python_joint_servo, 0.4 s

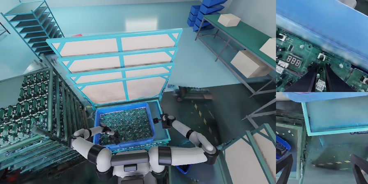R joints -74 91 -82 -130 0 29 -61, 314 -298 212, 3 -2 -100, 100 0 3, 89. L joints -62 51 -98 -91 -17 -31 -48, 242 167 20, -38 -21 -90, -50 87 2, 12. Camera -76 -41 1218, 61 -3 -79, -8 -100 -2
right.servo_j([-1.285, 1.587, -1.434, -2.264, 0.004, 0.508, -1.070])
right.gripper.move(0.089)
left.servo_j([-1.086, 0.886, -1.712, -1.580, -0.290, -0.533, -0.845])
left.gripper.move(0.012)

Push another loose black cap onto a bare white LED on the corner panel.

left.servo_j([-1.095, 0.888, -1.712, -1.585, -0.281, -0.533, -0.857])
left.gripper.move(0.011)
